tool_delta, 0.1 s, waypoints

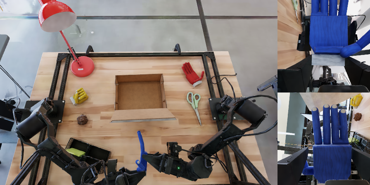R 28 630 18, -95 -7 30, -4 99 12, 75. L 20 641 -37, 93 0 37, 5 -99 -12, 49. Camera 834, 1 92 40, 100 -1 0

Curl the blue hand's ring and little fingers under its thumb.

R500500477500500499501 L500500500500500500457
